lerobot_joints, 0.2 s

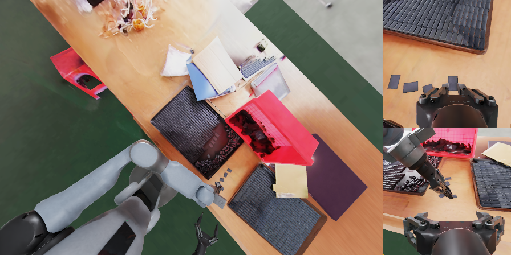R joints -117 70 69 135 26 -29 -29, 299 -329 105, 78 22 -59, 26 -96 -1, 103. L joints 165 92 -106 -75 -92 38 -16, 451 -293 11, 20 -51 -84, -92 -38 1, 20. Camera 516 109 829, 7 6 -100, 76 -65 1
{"right_j1.pos": -117.4, "right_j2.pos": 70.3, "right_j3.pos": 68.7, "right_j4.pos": 135.0, "right_j5.pos": 25.9, "right_j6.pos": -29.5, "right_j7.pos": -29.4, "right_grip.pos": 100, "left_j1.pos": 164.8, "left_j2.pos": 91.5, "left_j3.pos": -105.5, "left_j4.pos": -75.0, "left_j5.pos": -92.3, "left_j6.pos": 37.8, "left_j7.pos": -16.3, "left_grip.pos": 19}

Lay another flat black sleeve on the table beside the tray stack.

{"right_j1.pos": -117.4, "right_j2.pos": 70.3, "right_j3.pos": 68.7, "right_j4.pos": 135.0, "right_j5.pos": 25.9, "right_j6.pos": -29.5, "right_j7.pos": -29.4, "right_grip.pos": 100, "left_j1.pos": 165.0, "left_j2.pos": 91.6, "left_j3.pos": -106.0, "left_j4.pos": -74.9, "left_j5.pos": -91.9, "left_j6.pos": 38.1, "left_j7.pos": -16.5, "left_grip.pos": 16}
